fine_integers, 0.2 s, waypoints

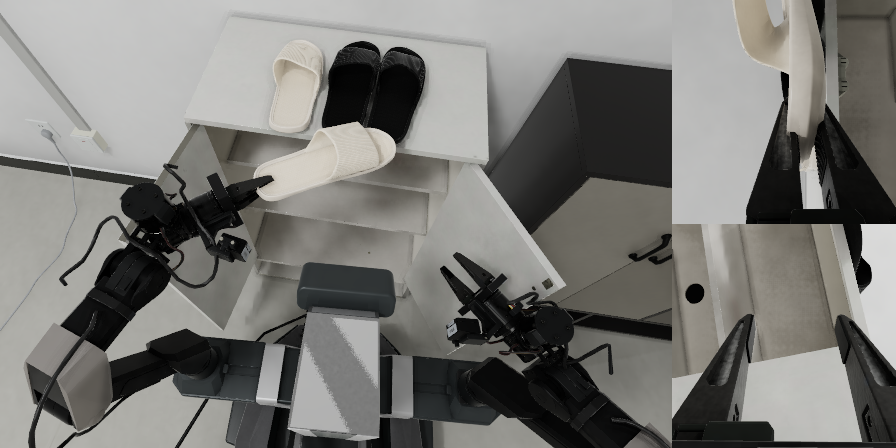R 165 -191 -81, 72 70 3, 15 -20 97, 49. L 234 146 36, 57 -82 5, 4 -3 -100, 10. Camera -113 10 576, 46 3 -89, 9 -100 2
16518,-19133,-8082,9781,16884,19365,4934,23422,14610,3612,-5554,18265,-19024,986

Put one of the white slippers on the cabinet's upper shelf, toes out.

19793,-16237,-9258,8232,17619,18650,5042,23234,13604,712,-4412,19387,-19819,0
